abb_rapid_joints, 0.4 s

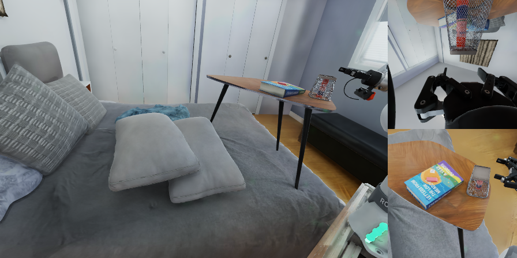R joints -80 57 3 -58 88 69 -112, 606 408 160, -52 84 17, -85 -53 2, 88. Camera -651 74 271, 57 69 -45, 79 -60 8
MoveAbsJ [-80.1,57.2,2.7,-58.3,87.9,69.1,-112.1], vmax, fine, tool0;
g_MoveTo 88.2;

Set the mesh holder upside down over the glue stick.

MoveAbsJ [-81.4,59.3,3.3,-55.1,89.0,67.5,-110.6], vmax, fine, tool0;
